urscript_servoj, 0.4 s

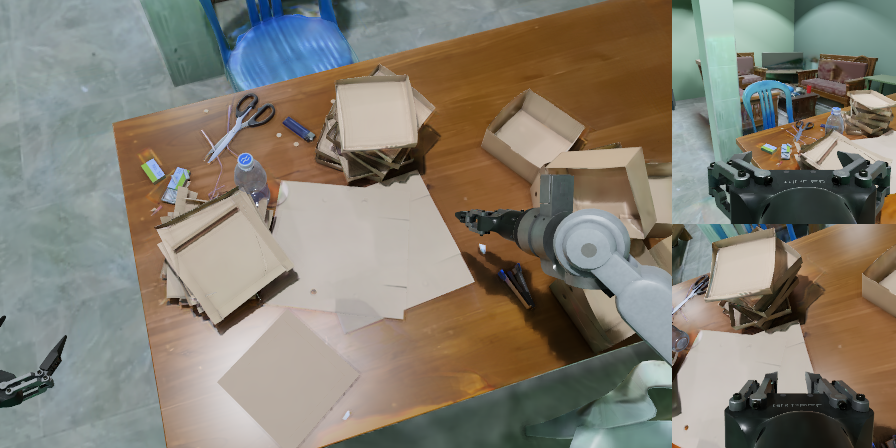R joints -14 25 -26 105 124 -41 41, 569 -248 169, 56 29 -78, 5 -95 -31, 33. L joints 96 -57 -89 -110 -30 33 61, 417 462 264, 88 -38 -27, -39 -92 1, 102. Camera 153 37 1106, 41 -5 -91, -11 -99 0
servoj([-0.2398, 0.4386, -0.4567, 1.8412, 2.1585, -0.7116, 0.7195]) # right
rq_move(172) # right
servoj([1.6774, -1.0023, -1.5487, -1.9143, -0.5154, 0.5740, 1.0675]) # left
rq_move(0) # left

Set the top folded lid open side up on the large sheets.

servoj([0.4653, 0.8771, -1.2185, 1.1643, 2.4048, -0.7253, 0.5400]) # right
rq_move(175) # right
